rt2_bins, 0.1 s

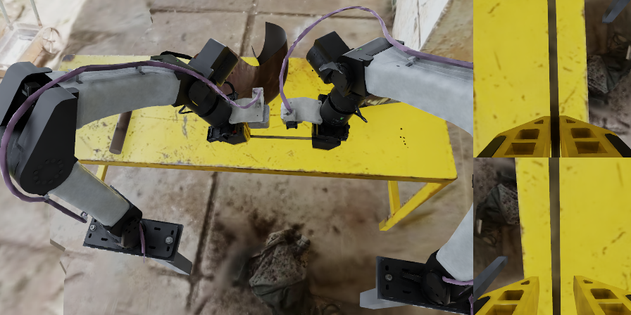R 260 -62 87, -3 22 -97, 100 8 -1, 25. L 246 95 84, 5 -50 -86, -100 -8 0, 6. Camera -114 -9 728, 42 16 -89, 18 -98 -9

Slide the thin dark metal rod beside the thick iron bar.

0 128 126 134 128 129 126 186 128 130 129 128 128 129 255
